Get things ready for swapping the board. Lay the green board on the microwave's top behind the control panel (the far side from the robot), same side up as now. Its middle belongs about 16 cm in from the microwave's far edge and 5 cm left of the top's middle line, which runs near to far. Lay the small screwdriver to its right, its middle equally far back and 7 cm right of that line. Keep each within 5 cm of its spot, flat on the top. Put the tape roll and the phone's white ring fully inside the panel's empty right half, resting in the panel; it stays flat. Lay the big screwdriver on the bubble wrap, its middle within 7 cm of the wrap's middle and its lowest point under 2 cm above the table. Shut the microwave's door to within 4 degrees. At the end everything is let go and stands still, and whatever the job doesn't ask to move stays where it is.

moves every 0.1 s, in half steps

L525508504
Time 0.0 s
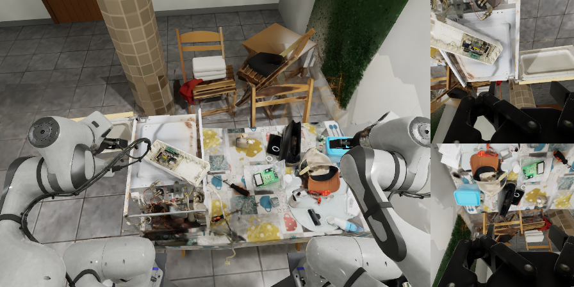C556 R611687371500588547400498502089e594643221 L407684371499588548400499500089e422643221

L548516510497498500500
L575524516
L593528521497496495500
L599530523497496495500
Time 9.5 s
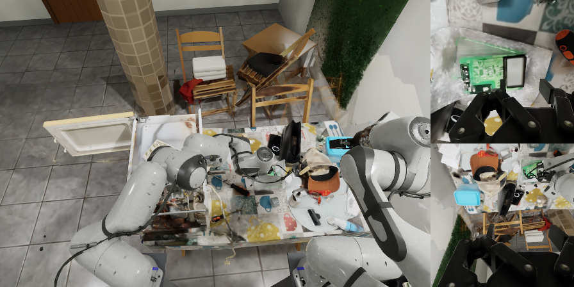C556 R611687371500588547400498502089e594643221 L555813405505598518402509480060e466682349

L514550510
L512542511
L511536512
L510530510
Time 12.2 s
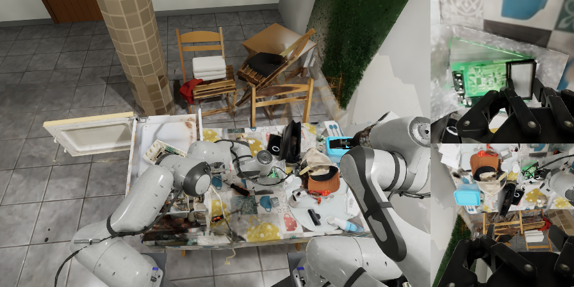C556 R611687371500588547400498502089e594643221 L557823408506598518403510480037e469692349

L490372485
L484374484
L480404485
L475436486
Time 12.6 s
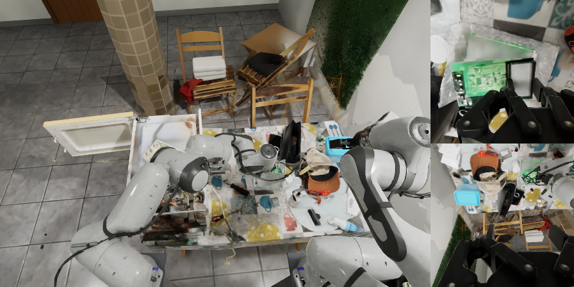C556 R611687371500588547400498502089e594643221 L559809407506598519402510480037e468682348

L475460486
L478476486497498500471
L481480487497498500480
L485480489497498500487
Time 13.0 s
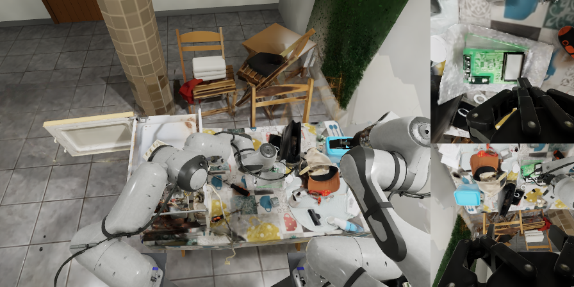C556 R611687371500588547400498502089e594643221 L557806407506598519402509480002e467679348

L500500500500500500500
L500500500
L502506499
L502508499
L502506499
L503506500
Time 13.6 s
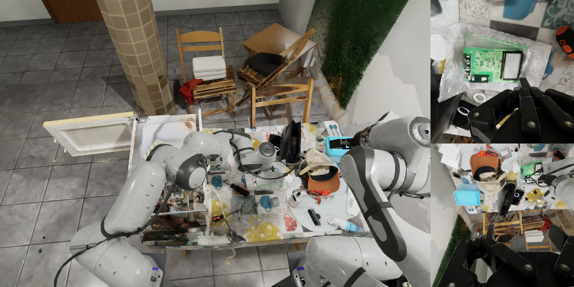C556 R611687371500588547400498502089e594643221 L556805407506598518402509480000e466678348

L507524500500506500540
L513540501500512500540
L518560505500518500540
L525574507500522500540
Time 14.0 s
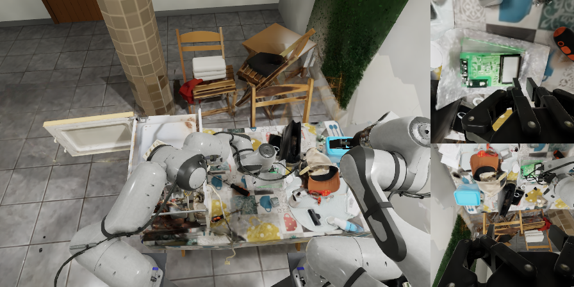C556 R611687371500588547400498502089e594643221 L556807406505598517402508484019e467678348

L528564512500516497539
L531560517502510496530
L531554520504506495522
L530552523504506495513
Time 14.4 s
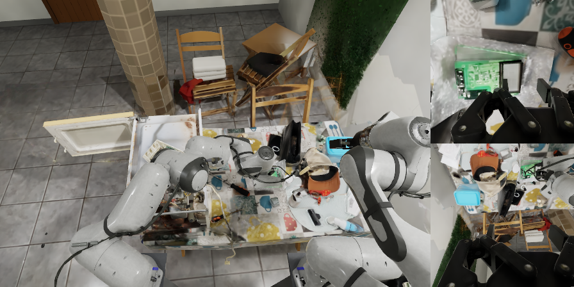C556 R611687371500588547400498502089e594643221 L557815405505599516401507489056e468685349

L528550522505504497500
L525548522505504497500
L522544521505502497500
L522540521505502497500
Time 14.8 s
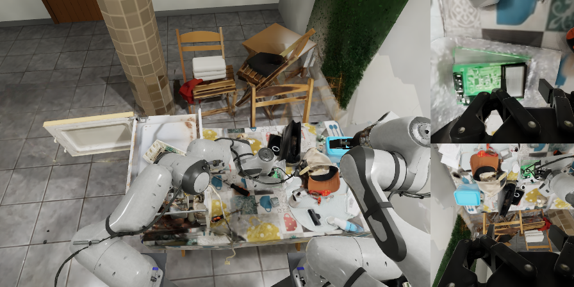C556 R611687371500588547400498502089e594643221 L558819406506599515401508490058e469690349

L519536521505502497500
L519536521505502497500
L518536519505502497500
L517532517505502497500
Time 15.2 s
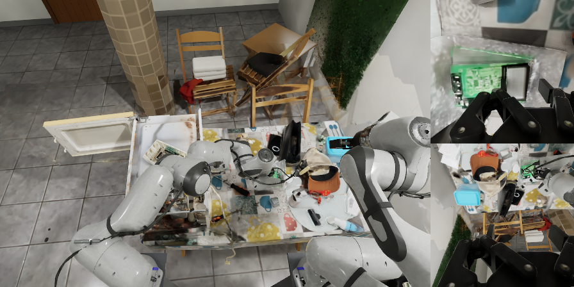C556 R611687371500588547400498502089e594643221 L558822407506599516401508490058e469693349

L517526517505504497500
L517522515505504497500
L516520516
L516518513
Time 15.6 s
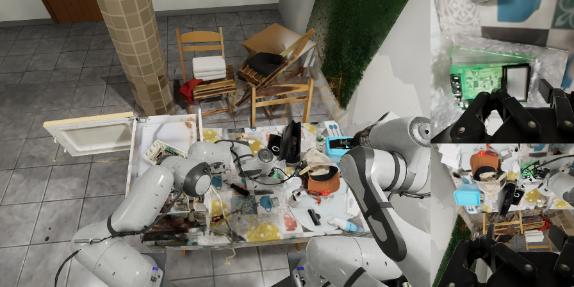C556 R611687371500588547400498502089e594643221 L558823407506599516401508491058e470694348

L516518513503502498460
L512516511503502498460
L511512509503500498460
L506506508502500499460
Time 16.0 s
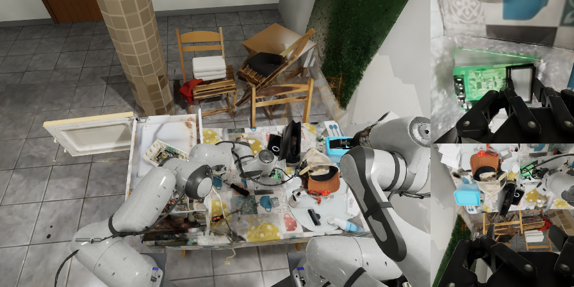C556 R611687371500588547400498502089e594643221 L561824408508598517401510492038e471696348

L496508505501498502462
L494508502500498500462
L493508500498500501463
L493508500
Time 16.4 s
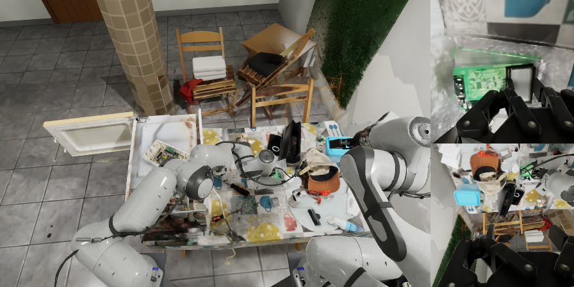C556 R611687371500588547400498502089e594643221 L561824409508598518401510492037e471697347

L492508499
L492508499
L493508497
L492508496
L492508496
L492508496
L492508496
L492508496
L492508496
L492508496
L492508496
L492508496
L492508496
L492508496
L492508496
L492508496
L491498494
L491490494
L490480492
L489468491
L489448488
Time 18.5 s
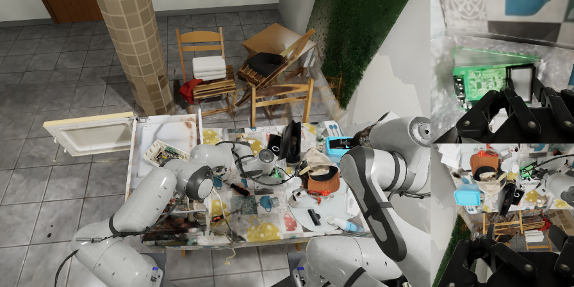C556 R611687371500588547400498502089e594643221 L561824410508598518401510492037e471698347

L488428486
L486404483
L483386483
L480388478
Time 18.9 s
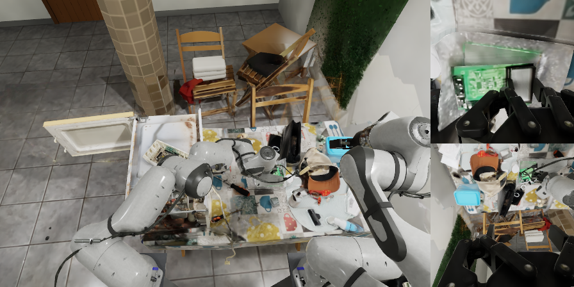C556 R611687371500588547400498502089e594643221 L563816410510598519401511492037e471692347

L474396474
L472422471496498505490
L471444469496498505490
L472460471496498505490
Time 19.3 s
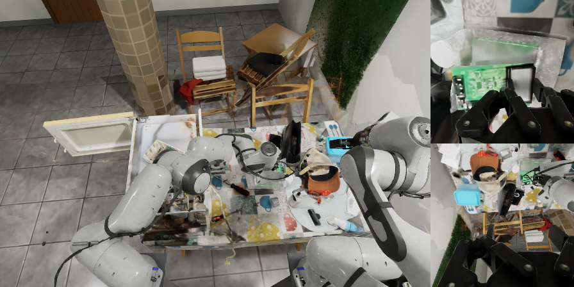C556 R611687371500588547400498502089e594643221 L563809410510598519401511493037e470685347

L474468474496496505490
L477468477496496505490
L479466480498496504490
L482466481
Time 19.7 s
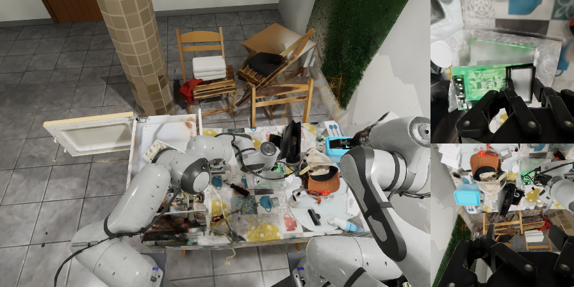C556 R611687371500588547400498502089e594643221 L561808410509598519401511491037e469683347

L483474480
L488486479
L491500480
L495508486
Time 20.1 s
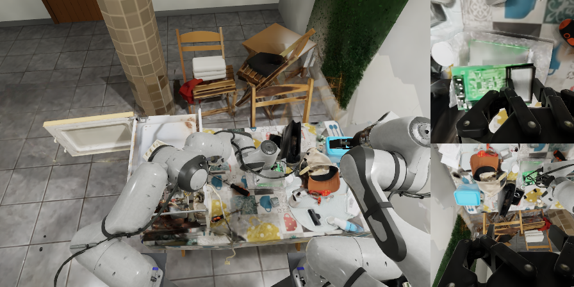C556 R611687371500588547400498502089e594643221 L559804407507598518401509491037e468678347

L499510496
L502508503
L506504508
L506502508
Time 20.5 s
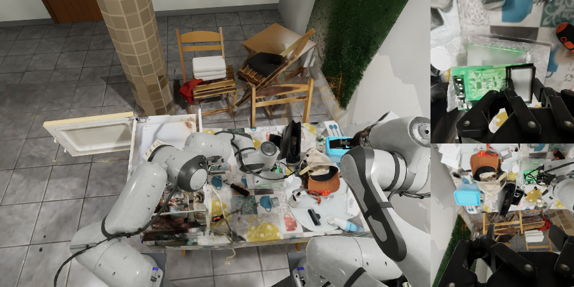C556 R611687371500588547400498502089e594643221 L559805406507598517401508491037e468678347

L506502508
L507502507
L507502507
L509502506
L508502504
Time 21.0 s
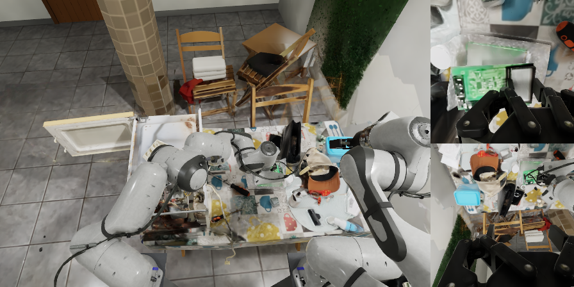C556 R611687371500588547400498502089e594643221 L559804407507598518401508491037e468678347

L507504503
L506506501
L506506501
L506504501
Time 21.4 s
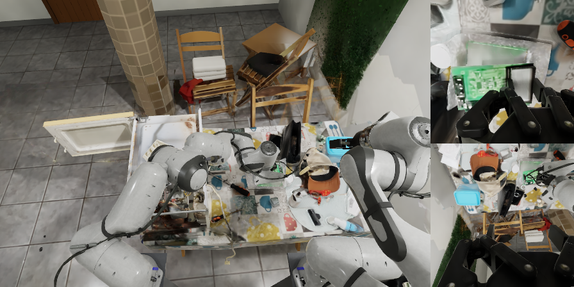C556 R611687371500588547400498502089e594643221 L559805407507598518401509491037e468678347

L504502499
L504500499
hold
hold
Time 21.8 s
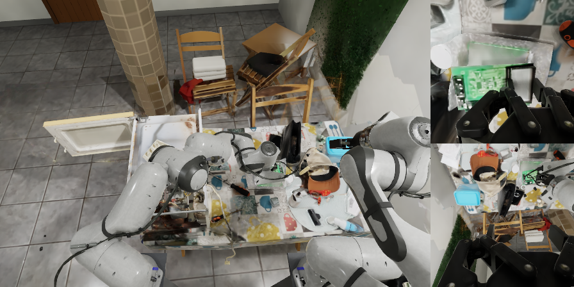C556 R611687371500588547400498502089e594642221 L560805407507598518401509491037e468679347

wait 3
R496520515497496500500 L481478504
R491538533496492498500 L464458508
R487558551492486496500 L446434511
R483570563492484496500 L430416508498498501490
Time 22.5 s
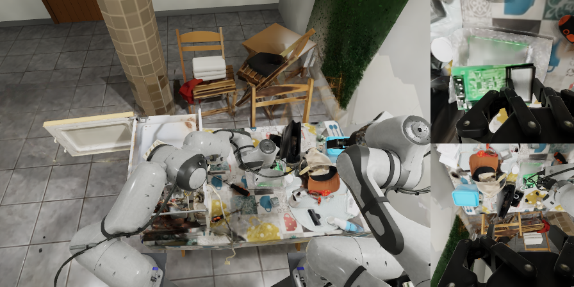C556 R610691374499589546400499499089e595639225 L558801410508598519401510490037e466676348

R483576570489482495500 L418404501
R490558556492486496500 L429422489
R490556556492484496493 L427424483495502503490
R491554560492484496493 L425424477495502503490
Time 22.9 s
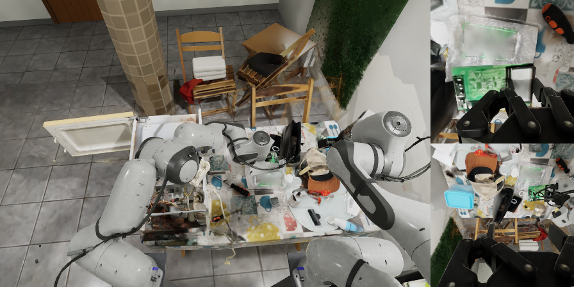C556 R607702381498591541400501492085e598629236 L551791414508598520401510489037e460666348

R490558566492482496494 L421418477494500502490
R493546556493486497500 L431430478494500502490
R493550561493486497500 L427426480494500502490
R491554565493484497500 L425424479494500502490
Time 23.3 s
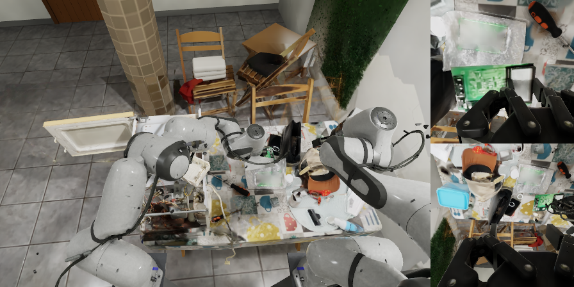C556 R606710388497593538401502486082e600623248 L543781415508598520401511488037e454658346

R490560570492482496500 L420418480494500502490
R491550560493486497500 L431430478495500503490
R490552563493486497494 L426428478495500503490
R490556566493484497494 L425424477495500503490
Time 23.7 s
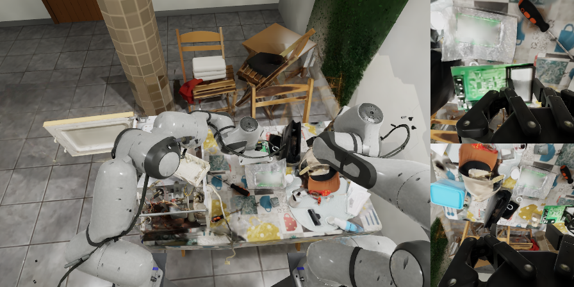C556 R604718395496594534402504479078e601618262 L537772416509598520401511488037e448650344

R488562570492482499500 L419418478493500505490
R491550560492486499500 L428432477493500505490
R490554563493486497500 L422430479495500506490
R489556568493486497500 L420430476495500506490
